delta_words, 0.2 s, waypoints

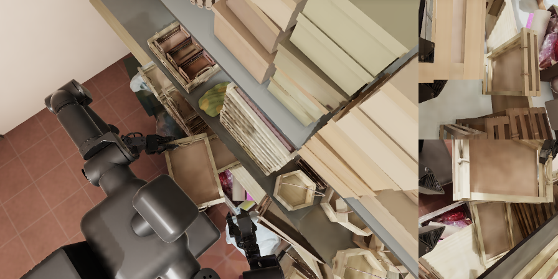R 113 1111 -3, -15 81 57, 97 0 26, 46. L -163 1204 336, 84 51 20, -28 8 96, 17. Camera 1531, 0 96 28, 100 0 0

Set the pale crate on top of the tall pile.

R right 0 tipaway 0 open 1 L left 49 up 64 away 72 tipaway 1 close 17
